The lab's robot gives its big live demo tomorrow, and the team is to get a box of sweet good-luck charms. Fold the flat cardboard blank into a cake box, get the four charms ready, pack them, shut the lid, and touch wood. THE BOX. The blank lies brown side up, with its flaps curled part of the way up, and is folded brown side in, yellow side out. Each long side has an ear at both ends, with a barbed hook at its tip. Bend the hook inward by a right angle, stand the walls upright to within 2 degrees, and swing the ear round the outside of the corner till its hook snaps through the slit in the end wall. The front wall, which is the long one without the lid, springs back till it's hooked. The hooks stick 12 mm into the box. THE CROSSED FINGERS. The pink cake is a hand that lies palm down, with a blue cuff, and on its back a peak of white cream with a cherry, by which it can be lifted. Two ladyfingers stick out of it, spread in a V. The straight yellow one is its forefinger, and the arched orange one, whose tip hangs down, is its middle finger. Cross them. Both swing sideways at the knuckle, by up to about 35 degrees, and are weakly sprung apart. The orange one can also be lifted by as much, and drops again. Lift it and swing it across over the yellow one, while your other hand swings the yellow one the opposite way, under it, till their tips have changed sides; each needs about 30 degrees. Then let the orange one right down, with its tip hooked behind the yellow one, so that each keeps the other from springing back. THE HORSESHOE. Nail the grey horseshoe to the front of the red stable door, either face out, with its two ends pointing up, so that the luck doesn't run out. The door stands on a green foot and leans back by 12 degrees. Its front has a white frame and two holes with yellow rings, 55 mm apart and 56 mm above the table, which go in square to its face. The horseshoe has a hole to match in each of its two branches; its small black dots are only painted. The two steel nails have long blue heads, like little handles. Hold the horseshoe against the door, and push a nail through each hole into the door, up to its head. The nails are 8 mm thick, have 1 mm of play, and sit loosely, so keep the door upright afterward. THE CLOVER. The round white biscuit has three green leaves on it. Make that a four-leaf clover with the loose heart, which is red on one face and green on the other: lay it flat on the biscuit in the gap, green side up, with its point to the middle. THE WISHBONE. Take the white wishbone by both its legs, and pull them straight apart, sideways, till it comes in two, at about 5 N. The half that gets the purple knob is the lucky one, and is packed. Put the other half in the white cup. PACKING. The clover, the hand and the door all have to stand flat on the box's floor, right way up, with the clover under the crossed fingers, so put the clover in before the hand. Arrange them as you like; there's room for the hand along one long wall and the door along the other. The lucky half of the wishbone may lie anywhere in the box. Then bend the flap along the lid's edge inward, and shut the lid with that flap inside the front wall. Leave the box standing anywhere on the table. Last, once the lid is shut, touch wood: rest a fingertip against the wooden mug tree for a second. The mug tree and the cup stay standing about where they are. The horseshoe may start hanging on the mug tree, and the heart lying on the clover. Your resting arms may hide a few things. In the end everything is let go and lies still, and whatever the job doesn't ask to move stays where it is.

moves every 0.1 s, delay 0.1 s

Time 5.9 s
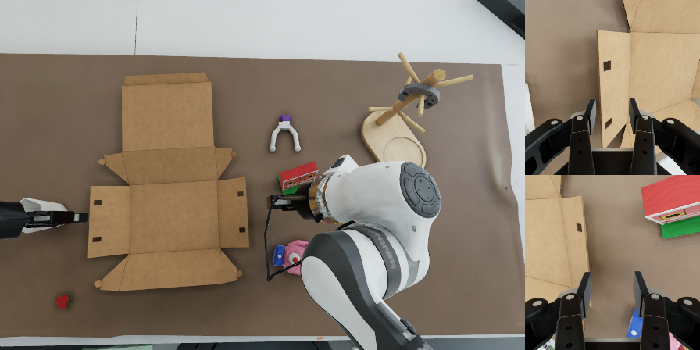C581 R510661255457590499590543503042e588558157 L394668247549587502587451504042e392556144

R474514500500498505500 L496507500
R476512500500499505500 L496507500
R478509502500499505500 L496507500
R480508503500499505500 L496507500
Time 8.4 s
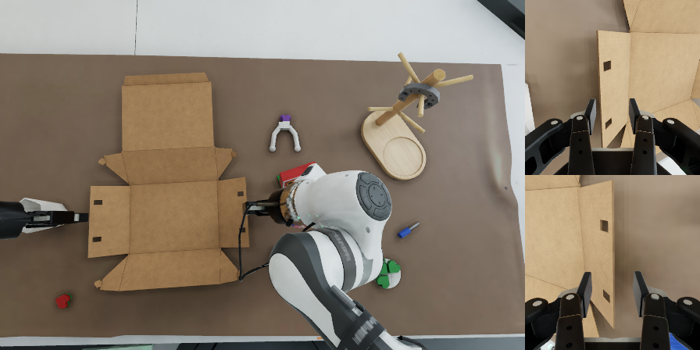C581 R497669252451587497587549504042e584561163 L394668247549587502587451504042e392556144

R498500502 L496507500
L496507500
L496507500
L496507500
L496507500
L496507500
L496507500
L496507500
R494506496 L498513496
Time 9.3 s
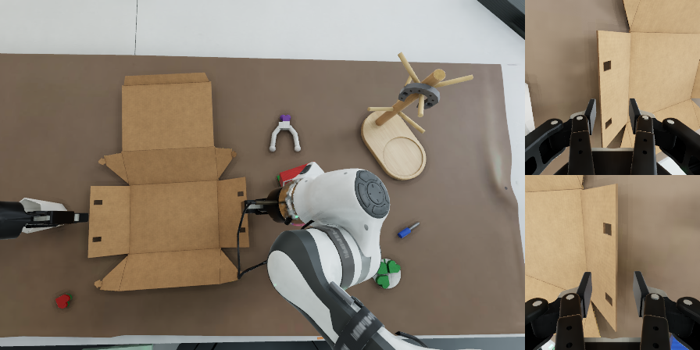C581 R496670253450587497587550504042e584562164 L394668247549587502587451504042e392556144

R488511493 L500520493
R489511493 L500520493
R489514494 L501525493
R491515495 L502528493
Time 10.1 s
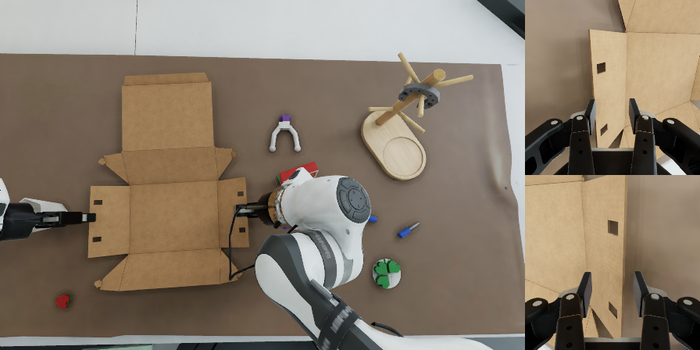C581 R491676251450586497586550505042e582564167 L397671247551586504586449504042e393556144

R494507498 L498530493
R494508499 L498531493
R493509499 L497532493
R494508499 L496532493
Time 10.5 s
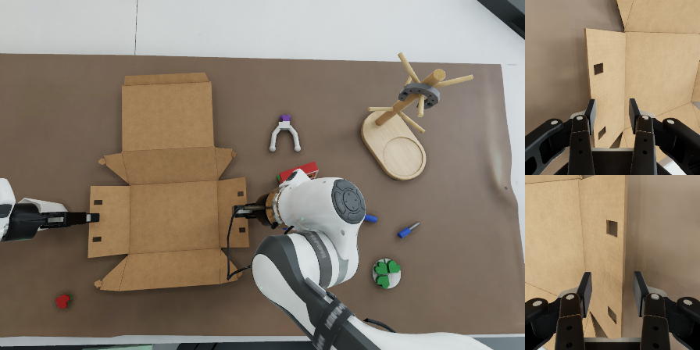C581 R490678251450587497586550505042e581564169 L399672247550586504586449503042e393556144

R495505499 L495530493
R496502500 L494529493
R497500500 L494529493
R497500500 L494529493
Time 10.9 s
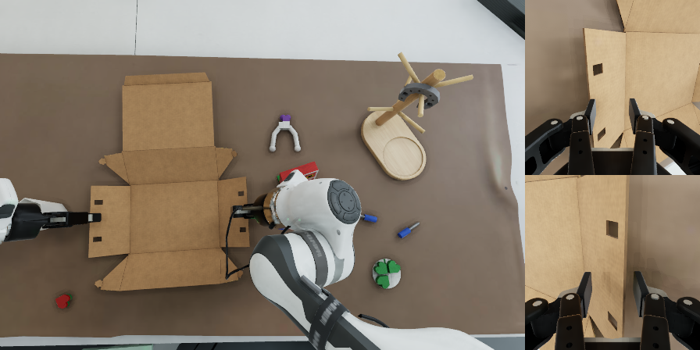C581 R489679251450587497586550505042e581565170 L399672247550586504586449503042e393556144

R498500499 L494529493
R498500499 L494529493
R498500499 L494529493
R498500499 L494529493
R498500499 L494529493
R498500499 L494529493
L494529493
L494529493
L494529493
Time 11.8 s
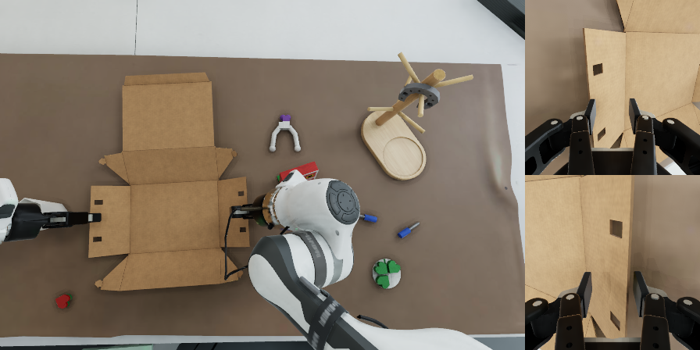C581 R488679250450586497586550505042e581565170 L399672247550586504586449503042e393556144

L494529493
L494529493
L494529493
L494529493
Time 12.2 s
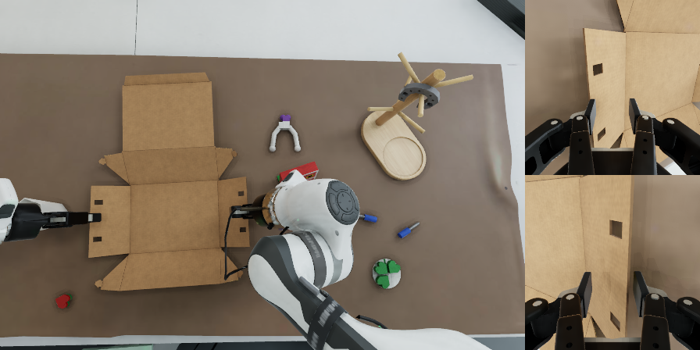C581 R488679250450587497586550505042e580565170 L399672247550586504586449503042e393556144

L494529493
L494529493
L494529493
L494529493
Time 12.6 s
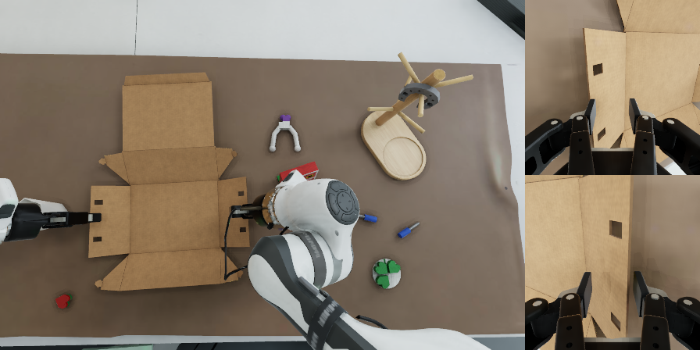C581 R488679250450587497586550504042e580565170 L399673247550586504586449503042e393556144

L494529493
L494529493
L494529493
L494529493
L494529493
L494529493
L494529493
L494529493
L494529493
L494529493
R501501500500499500473 L493530493497500501474
R501502500500499500473 L493530493497500501474
R502503500500499500474 L492531493497500501476
R502503500500499500490 L492530493497500501493e498503517
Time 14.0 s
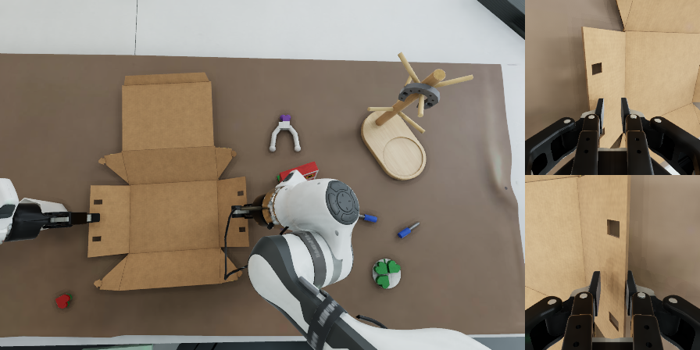C581 R488680250450587497587550504021e580565170 L399673247550586504586449503019e393556144

R498496500501499495500 L495525493497500505500
R494490499501499489500 L499516494497500510500
R490486499501499484494 L505499498499501514500
R487483497501499481494 L510487499499500517500
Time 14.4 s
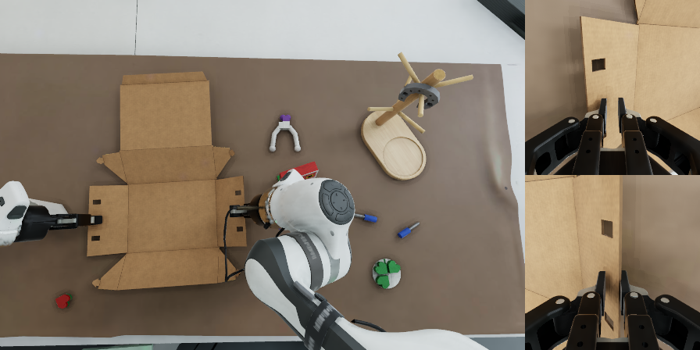C581 R488679251455589498589545504016e579565169 L398679246547588502588453505016e393556147

R487484497501499481492 L515480498499500518494
R489487499501499480495 L516477497500499518494
R489492500501499480495 L516476496500499518492
R488495503501499479500 L516478495501499518500
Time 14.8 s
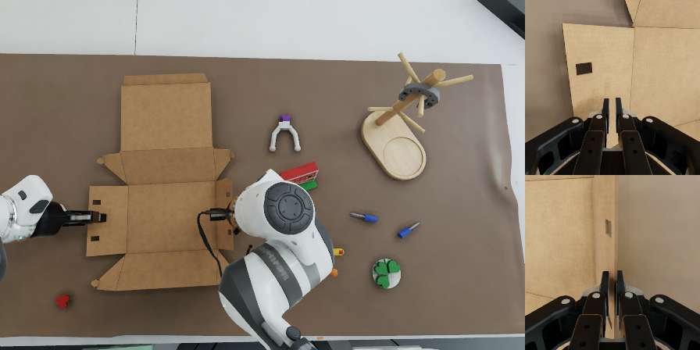C581 R482672249471596499596529505009e575566168 L402677247532595500595469505010e395556144

R486497504501499479500 L516481495501499518500
R485498504501499479500 L516483495501499518500
R484500505501499479493 L516485496501499518500
R484500506501499479494 L516486497501499518500
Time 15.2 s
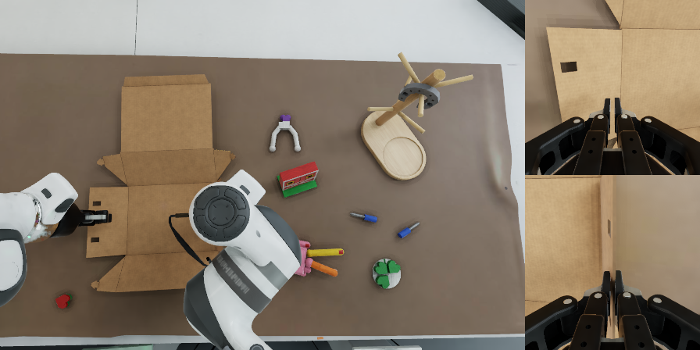C581 R477670248489599499599511505006e568570170 L407673247515599499599485505007e398555140

R488501507501499485494 L511488498501499513500
R490502507501500486495 L510488500501499512492
R493503508502500486500 L507488500501499512492
R494504508502500486500 L507488500501499512493
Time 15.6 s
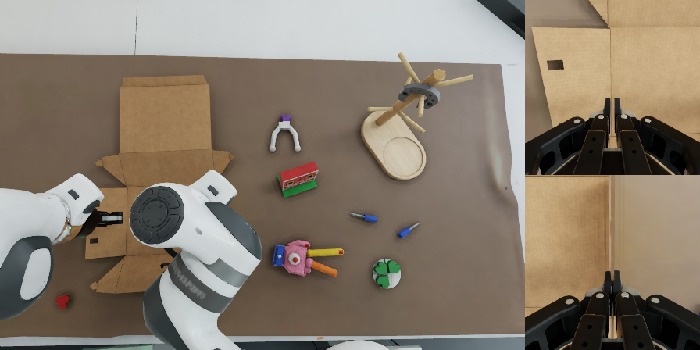C581 R471669247503600499600497506004e559578173 L412673246503600499600497504003e400555140

R495504508502500488500 L506489500501499510500
R498504508502500492496 L506490500500499509500
R500504508501500495496 L505490500500498510500
R503504508501500496496 L506491500499498511500
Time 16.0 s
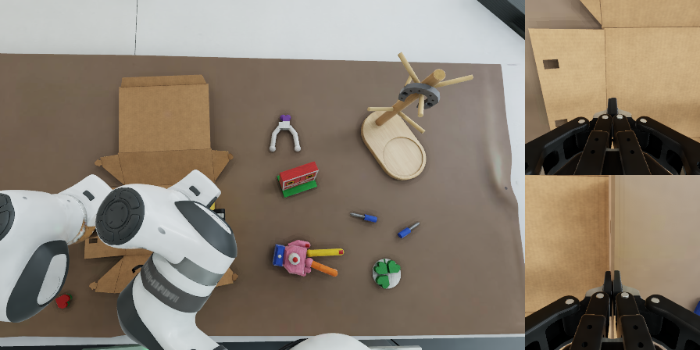C581 R469670248512599500599488506004e554583175 L414672246496600500600504504000e401555139

R505503507501500497496 L508492501499498511500
R505504506502500497496 L507493502499499509500
R506504506502500497496 L504494503500499506500
R506504506502500497496 L501495503500499505500
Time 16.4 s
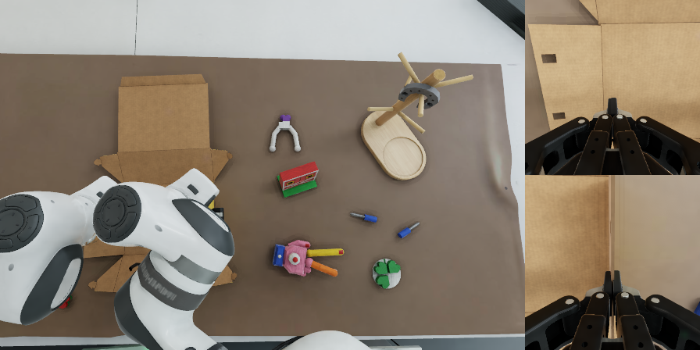C581 R468670248512599499599488506004e553584175 L417671246489599500599511504000e402555139

R506504506502500497496 L498495503500499504500
R506504506502500497496 L498495503500498504500
R505503505502500497496 L499494503500498504500
R505503505501500497496 L499495503500499504500
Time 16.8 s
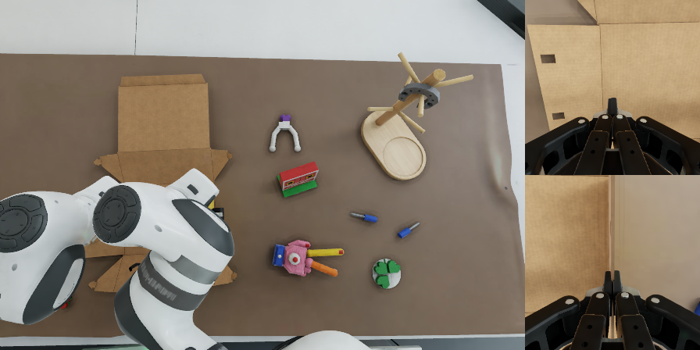C581 R469670248513599500599488506004e553584175 L417671246489599500599511504000e402555140

R505503505 L499494503500499504500
R505503505 L499494503500499504500
R505503504 L499495503500499504500
R505503504 L499495503500499504500
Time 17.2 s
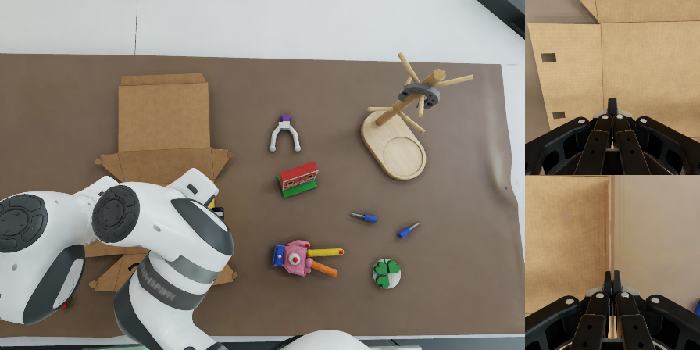C581 R469670248513599500599487506004e553584175 L417671246489599500599511504000e402555140

R505503503 L499495503500499504500
R505503503 L499495503500499504500
R505503503 L499495503500499504500
R505503503 L500495502499499503500
R505503503 L501496502
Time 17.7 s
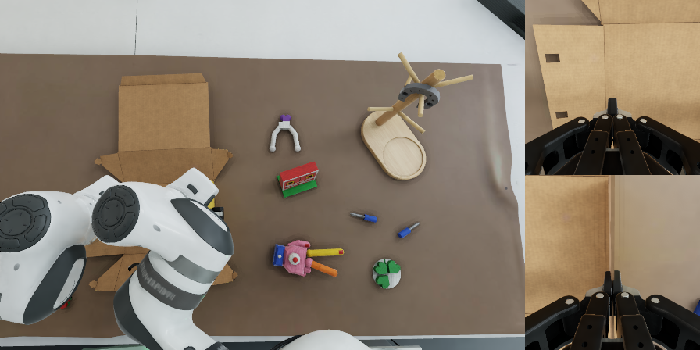C581 R469670248513599500599487506004e553584175 L416671246486599500599514505000e402555140

R505503503 L501498501
R505503503
R505503503
R505503503
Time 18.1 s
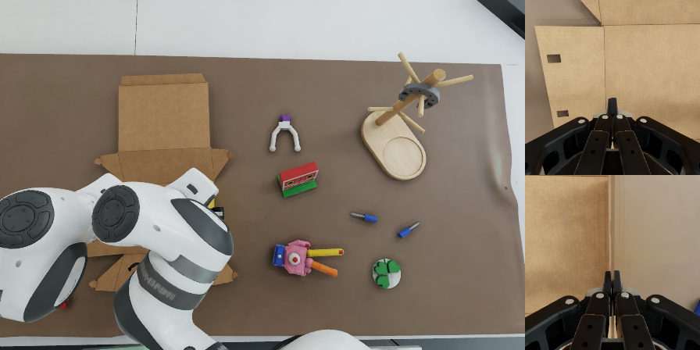C581 R469670248513599500599487506004e553584175 L417670247485599499599515505000e402555140

R505503503
R505503503
R508503504 L491498492501500492536
R511503504 L482496484501500485536
R514503504 L474494476502500477534
R518503504 L468492469503501473520
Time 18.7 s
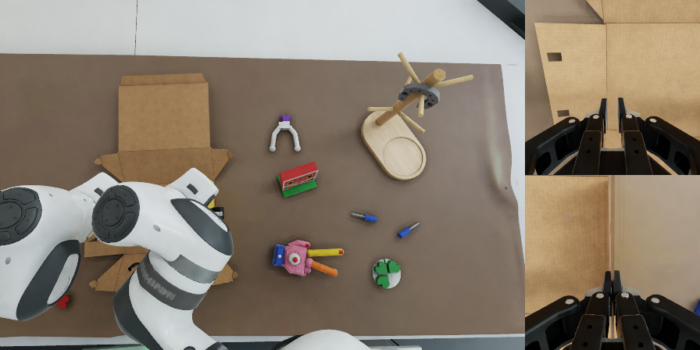C581 R469670249513599500599487506004e553584175 L414670246491600497599509506022e401555140

R521503504 L468491467506501471507
R523503504 L471493467507501471500
R522503502 L483494475507501479500
R520503500 L487499479506500481500
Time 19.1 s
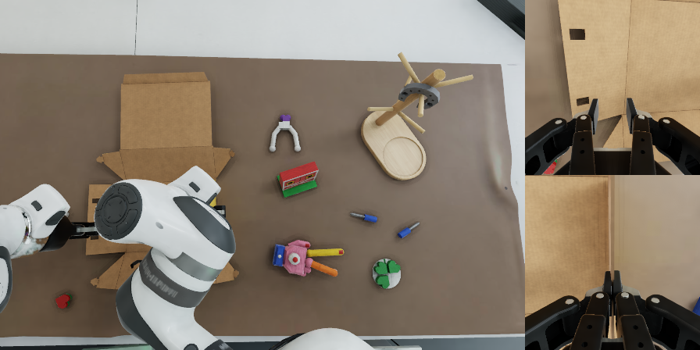C581 R470670250513599500599487505004e553584176 L403670239517599497598484506036e397555133

R518503499 L492501483506501481500
R517503499 L492503485505501481500
R516503498 L494501489505501485500
R516503498 L496501491505500487500
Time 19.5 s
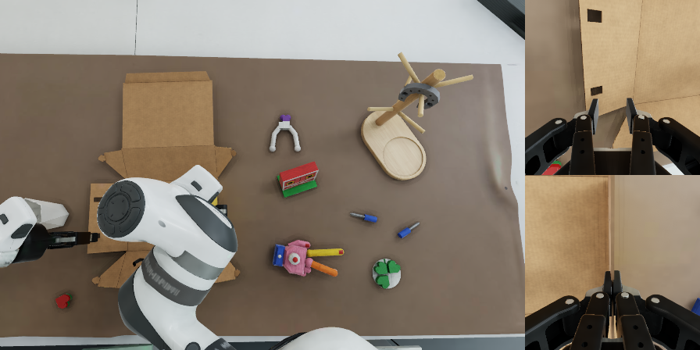C581 R470670250513599500599487504004e554584176 L398671235531595498595469506036e394555130

R516503498 L498501494505500487500
R516503498 L499502495505500488500
R516503498 L497503495505500488500
R516503498 L497504496504500489500
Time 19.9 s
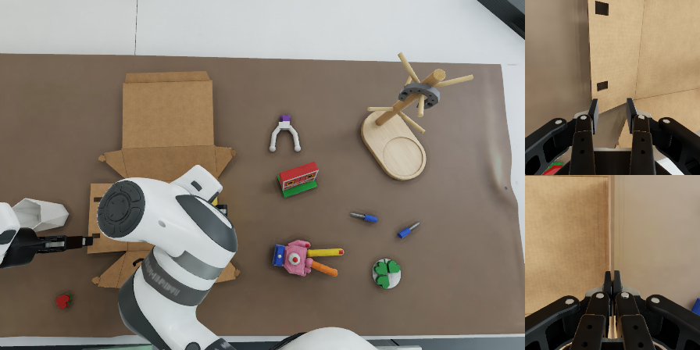C581 R470670250513599500599487504004e554584176 L395671233539592499592461506036e393555130

R516503498 L496505497504500489500
R516503498 L496505498504500489500
R516503498 L498504500504500490500
R516503498 L500502501504500492500
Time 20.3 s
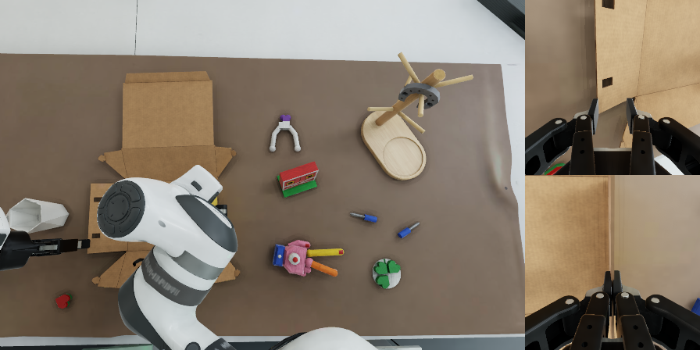C581 R470670250513599500599487504004e554584176 L393673231545589499589455506036e392555131

R516503498 L501500503504500494500
R516503498 L502498504505500495500
R516503498 L502497504505500495500
R516503498 L502497504505500495500
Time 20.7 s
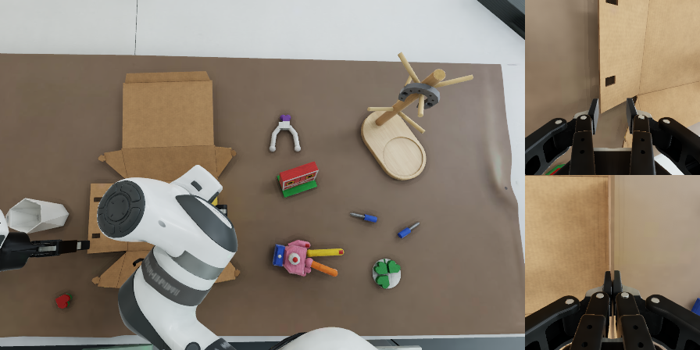C581 R470670250513599500599487504004e554584176 L393674231546589498589454506036e391555132

R516503498 L502497504505499495500
R516503498 L502497504505499495500
R516503498 L502497504505499495500
R516503498 L502497504505499495500
R516503498 L502497504505499495500
R516503498 L501498503504500496500
R516503498 L499499501503500498500
R516503498
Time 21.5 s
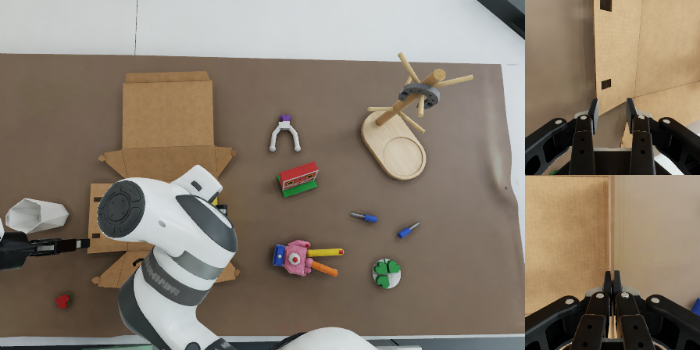C581 R471670250513599500599487504004e554584176 L394673232550587501587450505036e391555132

R516503498
R516503498
R516503498
R516503498 L498507500
R516503498 L496514502501501500500
